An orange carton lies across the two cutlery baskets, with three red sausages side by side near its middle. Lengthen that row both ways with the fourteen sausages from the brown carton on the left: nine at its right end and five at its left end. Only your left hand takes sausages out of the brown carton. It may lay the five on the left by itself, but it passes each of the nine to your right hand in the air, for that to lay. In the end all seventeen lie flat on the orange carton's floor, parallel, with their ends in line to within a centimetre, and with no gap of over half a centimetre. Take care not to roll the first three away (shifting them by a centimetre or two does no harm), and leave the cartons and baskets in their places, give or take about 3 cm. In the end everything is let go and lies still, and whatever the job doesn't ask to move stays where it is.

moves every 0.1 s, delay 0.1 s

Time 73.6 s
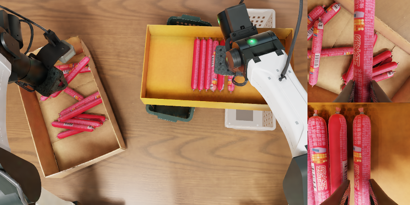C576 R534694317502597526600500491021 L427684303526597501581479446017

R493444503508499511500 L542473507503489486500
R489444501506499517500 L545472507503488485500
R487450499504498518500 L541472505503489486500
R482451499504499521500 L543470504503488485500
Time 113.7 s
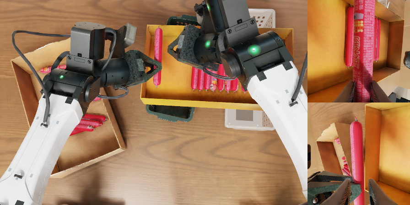C576 R496661314435571529572569494020 L488668308574561528564423498017

R500505493497500501500 L507495493498503495500
R501504493 L507495493499503495500
R500503493 L506493493499503495500
R501503493 L506494493499503496500
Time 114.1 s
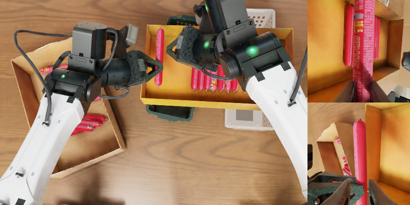C576 R495661314435571528572569493020 L489669308575560527563422498017

R500502494 L505494494499502496500
R500498496 L504495495
R500495497 L502496497
R500494498 L501495499
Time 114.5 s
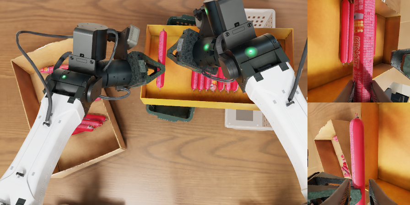C576 R496663313435572526572569491020 L490668306577558524561420499017

R500494499 L500496500
R500495499 L500496500
R500497500 L500496500
L500496500
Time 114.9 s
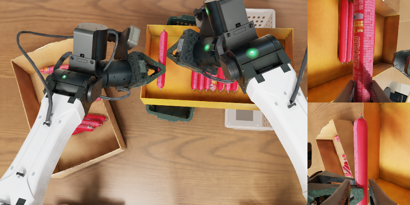C576 R496662313435571527572569492020 L490668306578558524560420499017

L499497500
L499498500
hold
hold
